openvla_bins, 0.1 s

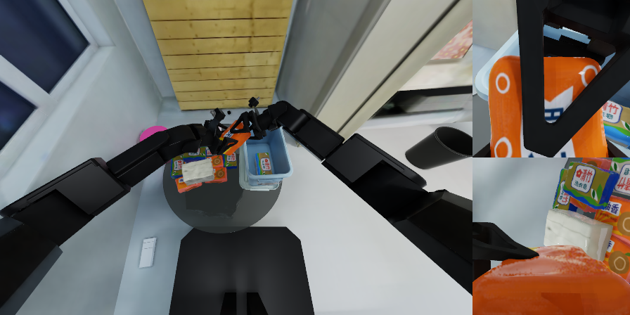R 6 -89 558, -85 32 43, 49 16 86, 70. L -19 -77 545, 77 -13 62, 48 76 -44, 59. Base. Camera 691, 0 -51 -86

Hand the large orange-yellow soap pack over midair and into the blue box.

128 128 128 128 128 127 129 128 128 128 128 128 128 98 128 128 128
